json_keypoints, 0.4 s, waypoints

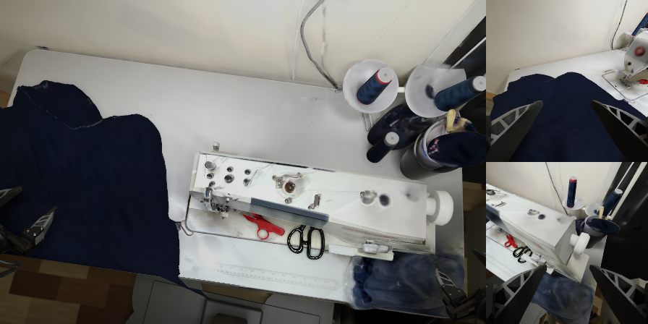R 246 -404 243, 65 26 -71, 46 -89 9, 73. L 254 416 182, 77 -28 -57, -36 -93 -2, 82. Camera 164 -26 985, 28 4 -96, 14 -99 0
{"right": {"points": [167.1, -435.1, 328.3, 224.4, -362.5, 238.9, 266.8, -444.7, 247.6]}, "left": {"points": [161.6, 450.1, 250.9, 235.5, 368.4, 181.0, 272.0, 464.0, 182.7]}}

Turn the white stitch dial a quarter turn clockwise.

{"right": {"points": [154.3, -386.4, 233.5, 208.8, -342.5, 128.4, 251.4, -402.8, 154.5]}}
